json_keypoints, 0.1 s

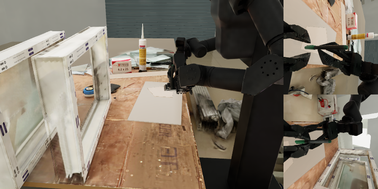R 223 -36 109, 26 91 -33, 96 -27 -1, 9. L 224 -23 60, 15 -85 -50, -98 -17 1, 31. Camera 277 1082 504, 9 -91 -40, -100 -9 0
{"right": {"points": [192.2, -145.1, 149.0, 208.7, -32.2, 108.9, 236.9, -40.2, 108.7]}, "left": {"points": [206.2, 79.1, 120.6, 198.9, -27.7, 60.7, 248.7, -18.9, 60.3]}}

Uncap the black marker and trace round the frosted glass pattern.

{"right": {"points": [190.7, -145.4, 148.1, 211.7, -33.7, 108.4, 231.0, -39.2, 108.2]}, "left": {"points": [206.2, 79.3, 122.0, 198.6, -27.9, 62.7, 249.0, -19.1, 62.4]}}
